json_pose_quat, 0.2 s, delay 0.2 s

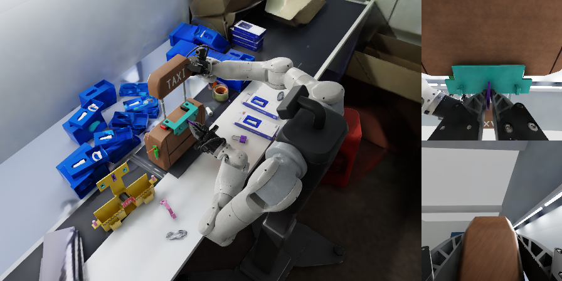R 542 -63 470, 4 79 61, 100 -2 -3, 61. L 459 -4 244, 95 -4 30, 4 100 0, 4. Camera -124 705 1227, 36 -53 -77, -83 -56 0
{"right": {"position": [0.542, -0.063, 0.470], "rotation": [0.633, -0.323, -0.297, -0.637], "gripper": 0.061}, "left": {"position": [0.459, -0.004, 0.244], "rotation": [0.806, 0.013, 0.592, -0.019], "gripper": 0.004}}

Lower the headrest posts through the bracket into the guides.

{"right": {"position": [0.542, -0.064, 0.461], "rotation": [0.633, -0.324, -0.297, -0.638], "gripper": 0.020}, "left": {"position": [0.466, -0.004, 0.238], "rotation": [0.806, 0.013, 0.591, -0.018], "gripper": 0.000}}
